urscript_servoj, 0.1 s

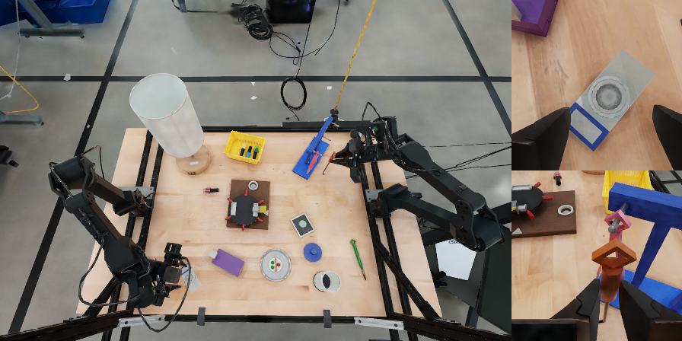R joints -62 46 30 -33 -41 -37, 141 -262 166, 13 80 -58, 99 -16 -1, 12. L joints -61 89 41 -21 -22 -45, -238 263 46, -11 -48 -87, -98 21 1, 56. Camera -253 6 932, 41 1 -91, 1 -100 -1
servoj([-1.0867, 0.8056, 0.5209, -0.5796, -0.7191, -0.6481]) # right
rq_move(218) # right
servoj([-1.0624, 1.5567, 0.7110, -0.3594, -0.3798, -0.7896]) # left
rq_move(76) # left

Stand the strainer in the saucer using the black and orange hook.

servoj([-1.1996, 0.8504, 0.5153, -0.5305, -0.7198, -0.6496]) # right
rq_move(255) # right
rq_move(79) # left
